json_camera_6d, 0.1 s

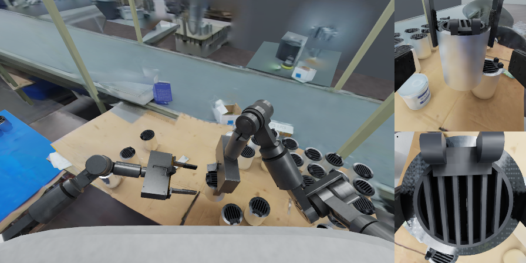R 71 187 701, -17 65 74, 2 -75 66, 83. L -15 177 697, 97 19 18, -2 75 -67, 94. Base. Head 0 48. Camera 875, 0 -66 -75
{"right": {"position": [0.071, 0.187, 0.701], "rotation": [-0.985, -0.126, -0.115, 0.018, -0.747, 0.665], "gripper": 0.083}, "left": {"position": [-0.015, 0.177, 0.697], "rotation": [0.258, -0.639, -0.725, -0.024, 0.746, -0.666], "gripper": 0.094}, "base": [0.000, 0.000, 0.000], "head": [0.000, 0.839]}

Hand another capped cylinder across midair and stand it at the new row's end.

{"right": {"position": [0.071, 0.187, 0.701], "rotation": [-0.985, -0.126, -0.115, 0.018, -0.748, 0.664], "gripper": 0.070}, "left": {"position": [0.005, 0.201, 0.720], "rotation": [0.260, -0.641, -0.722, -0.023, 0.743, -0.669], "gripper": 0.094}, "base": [0.000, 0.000, 0.000], "head": [0.000, 0.837]}
